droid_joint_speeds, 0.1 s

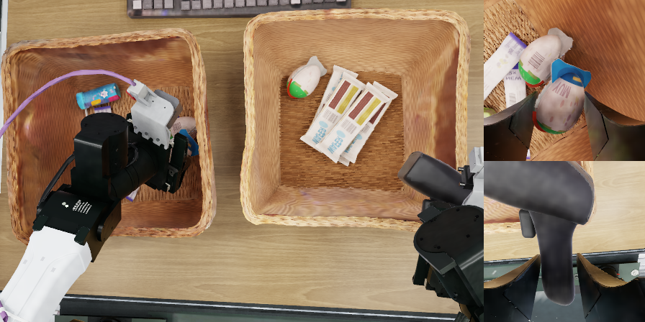R joints 35 72 81 -79 15 37, 205 -192 236, 40 -3 -92, -7 -100 0, 40. L joints -14 86 46 -14 15 5, 323 188 63, 48 -38 -79, -44 -88 17, 50. Camera 286 -11 855, 3 11 -99, 2 -99 -11

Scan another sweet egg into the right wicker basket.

[0.00, 0.00, 0.00, 0.00, 0.00, 0.00, 1.00, 0.07, -0.08, 0.13, -0.15, 0.01, 0.09, 0.47]
